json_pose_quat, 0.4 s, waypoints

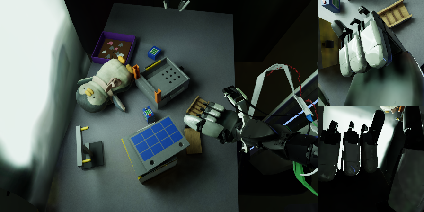R 418 -301 168, 8 77 -63, -96 -11 -26, 34, tips 41 102 69, 45 43 74, 24 75 5, 38 73 -10, 51 70 -25. L 378 140 137, 97 9 -21, -15 -47 -87, 40, tips 34 -102 76, 36 -36 79, 22 -73 12, 37 -72 -1, 51 -71 -14. Camera 461 380 678, 1 -46 -89, -100 -2 0
{"right": {"position": [0.418, -0.301, 0.168], "rotation": [0.364, -0.709, 0.558, 0.231], "gripper": 0.034, "thumb": [0.041, 0.102, 0.069], "index": [0.045, 0.043, 0.074], "middle": [0.024, 0.075, 0.005], "ring": [0.038, 0.073, -0.010], "little": [0.051, 0.070, -0.025]}, "left": {"position": [0.378, 0.140, 0.137], "rotation": [0.351, -0.681, 0.377, -0.520], "gripper": 0.040, "thumb": [0.034, -0.102, 0.076], "index": [0.036, -0.036, 0.079], "middle": [0.022, -0.073, 0.012], "ring": [0.037, -0.072, -0.001], "little": [0.051, -0.071, -0.014]}}

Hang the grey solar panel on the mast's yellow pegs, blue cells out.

{"right": {"position": [0.419, -0.301, 0.168], "rotation": [0.364, -0.709, 0.558, 0.232], "gripper": 0.041}, "left": {"position": [0.383, 0.151, 0.109], "rotation": [0.499, -0.561, 0.478, -0.456], "gripper": 0.038, "thumb": [0.034, -0.101, 0.076], "index": [0.036, -0.037, 0.079]}}
